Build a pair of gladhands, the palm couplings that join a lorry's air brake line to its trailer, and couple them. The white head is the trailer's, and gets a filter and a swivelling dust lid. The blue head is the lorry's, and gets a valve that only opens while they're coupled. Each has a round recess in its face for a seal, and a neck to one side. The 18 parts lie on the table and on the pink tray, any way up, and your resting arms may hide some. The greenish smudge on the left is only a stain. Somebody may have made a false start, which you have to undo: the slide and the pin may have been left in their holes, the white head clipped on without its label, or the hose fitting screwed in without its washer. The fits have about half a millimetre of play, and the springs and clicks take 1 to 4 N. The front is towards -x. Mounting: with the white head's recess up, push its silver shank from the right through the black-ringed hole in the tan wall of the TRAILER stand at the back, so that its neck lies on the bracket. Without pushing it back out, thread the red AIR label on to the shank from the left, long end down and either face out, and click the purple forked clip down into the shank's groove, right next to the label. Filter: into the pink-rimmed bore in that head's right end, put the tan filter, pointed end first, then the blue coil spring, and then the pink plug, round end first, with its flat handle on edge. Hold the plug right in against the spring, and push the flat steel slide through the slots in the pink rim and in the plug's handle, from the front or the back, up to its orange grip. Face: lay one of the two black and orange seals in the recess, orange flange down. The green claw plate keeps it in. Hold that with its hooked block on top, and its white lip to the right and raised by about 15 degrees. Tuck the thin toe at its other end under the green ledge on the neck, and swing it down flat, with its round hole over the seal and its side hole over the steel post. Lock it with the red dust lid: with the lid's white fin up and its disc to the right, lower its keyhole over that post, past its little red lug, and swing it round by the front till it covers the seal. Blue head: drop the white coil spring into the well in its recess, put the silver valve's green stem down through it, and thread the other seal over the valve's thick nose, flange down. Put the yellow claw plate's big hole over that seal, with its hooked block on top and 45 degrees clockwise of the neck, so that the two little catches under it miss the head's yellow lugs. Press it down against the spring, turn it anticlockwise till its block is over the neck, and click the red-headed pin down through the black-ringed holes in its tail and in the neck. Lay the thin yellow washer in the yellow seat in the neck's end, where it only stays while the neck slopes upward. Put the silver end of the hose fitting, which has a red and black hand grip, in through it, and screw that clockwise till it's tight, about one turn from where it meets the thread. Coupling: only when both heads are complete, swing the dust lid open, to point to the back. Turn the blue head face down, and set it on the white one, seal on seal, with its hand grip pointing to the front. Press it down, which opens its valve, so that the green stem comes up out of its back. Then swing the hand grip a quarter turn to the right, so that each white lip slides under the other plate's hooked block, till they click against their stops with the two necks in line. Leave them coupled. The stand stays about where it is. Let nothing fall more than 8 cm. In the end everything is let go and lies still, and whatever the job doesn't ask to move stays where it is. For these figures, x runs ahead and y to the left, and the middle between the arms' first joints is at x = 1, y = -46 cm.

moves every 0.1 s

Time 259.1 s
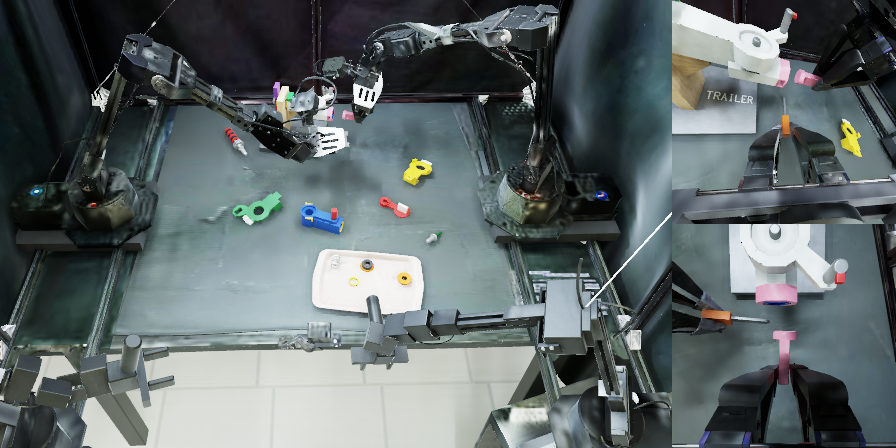C549 R515733537475597507480502402008 L499739522541556572590463478009

R494497498
R494497498
R494497498
R494497498
R494497498
R495498497
R497499498
R498499499
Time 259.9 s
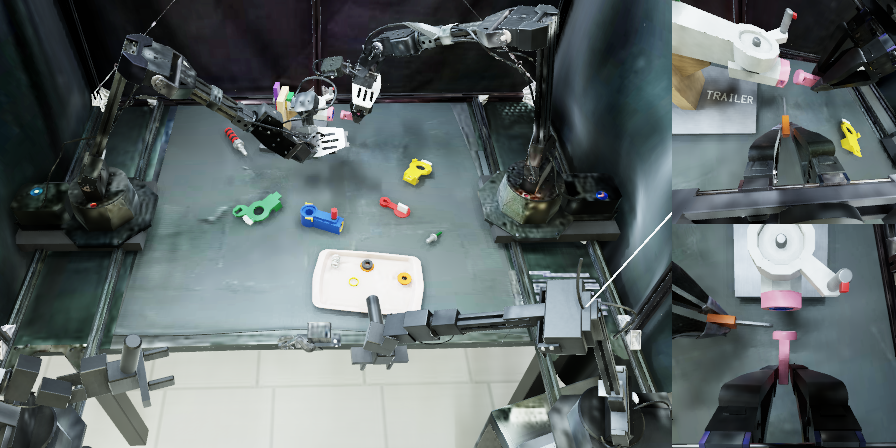C549 R514732536474596507480502402008 L499739522541556572590463478009

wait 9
R497500500
R494500500499499500493
R493500501499498500493
R492500501
R492500501499498501493
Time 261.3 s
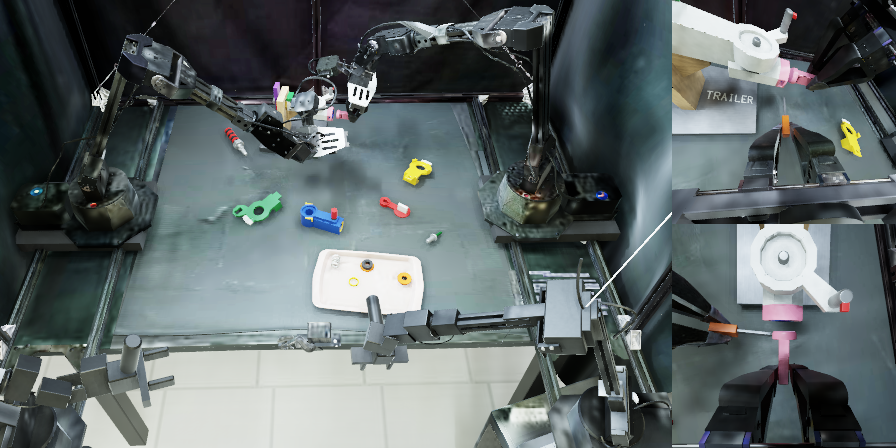C549 R511732537474596506483501402008 L499739522541556572590463478009

R492501500
R495500500
R498500500
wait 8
R498499501
R496499501
